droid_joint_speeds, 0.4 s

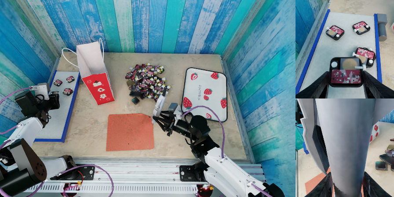R joints 27 50 13 30 -34 9, 220 -87 192, 48 87 -10, 84 -49 -22, 32. L joints 29 76 36 4 17 11, 349 444 115, 81 12 -57, 16 -99 2, 40. Camera -45 -38 839, 47 -1 -88, 1 -100 2

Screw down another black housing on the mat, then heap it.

[0.00, 0.00, 0.00, 0.00, 0.00, 0.00, 1.00, -0.28, -0.51, -0.31, -0.13, -0.12, -0.02, 0.58]
